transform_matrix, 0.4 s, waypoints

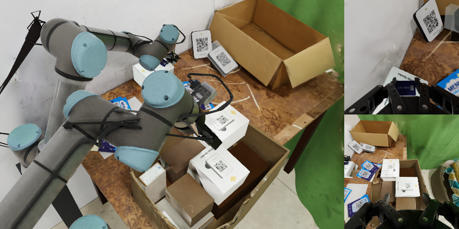R 379 -269 431, 47 2 -88, 2 -100 -1, 88. L 716 339 124, 26 46 -85, 40 -85 -34, 52. Camera -18 -615 1126, 41 50 -76, 77 -63 0
right matrix: 0.885 0.023 0.465 0.379 0.015 -1.000 0.021 -0.269 0.466 -0.012 -0.885 0.431; gripper: 0.088
left matrix: 0.880 0.400 0.255 0.716 0.252 -0.850 0.463 0.339 0.402 -0.343 -0.849 0.124; gripper: 0.052

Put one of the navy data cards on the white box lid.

left matrix: 0.880 0.403 0.253 0.715 0.254 -0.847 0.466 0.342 0.402 -0.346 -0.848 0.124; gripper: 0.012
